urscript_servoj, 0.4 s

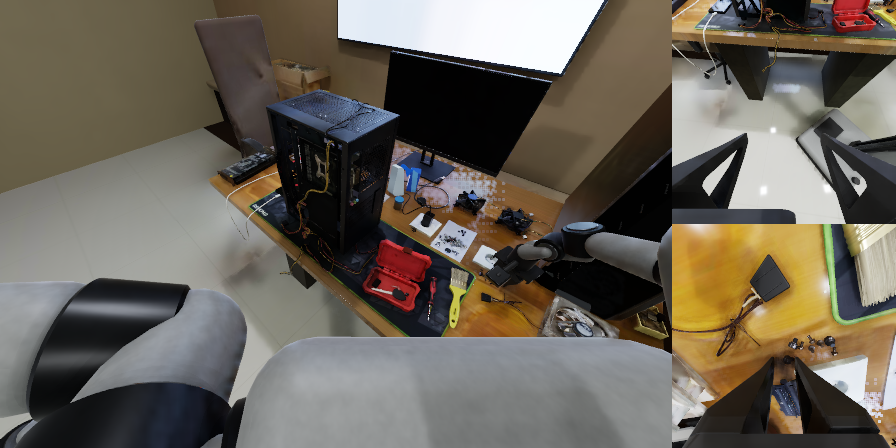R joints -28 62 -42 -71 -38 -29 -52, 433 -433 14, -1 -1 -100, 88 48 -1, 25. L joints 23 117 -55 -105 46 -64 -6, 200 397 87, 63 -48 -61, -61 -80 0, 89. Torso joints 658. Base. Camera 62 61 634, 70 0 -72, 0 -100 0
servoj([-0.4910, 1.0831, -0.7413, -1.2444, -0.6693, -0.5085, -0.9017]) # right
rq_move(184) # right
servoj([0.3934, 2.0401, -0.9523, -1.8285, 0.8115, -1.1185, -0.1049]) # left
rq_move(3) # left
set_torso([0.658])
set_base([0.000, 0.000, 0.0000])

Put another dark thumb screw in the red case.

servoj([-0.4822, 1.0629, -0.7292, -1.2250, -0.6799, -0.5206, -0.8966]) # right
rq_move(200) # right
rq_move(0) # left
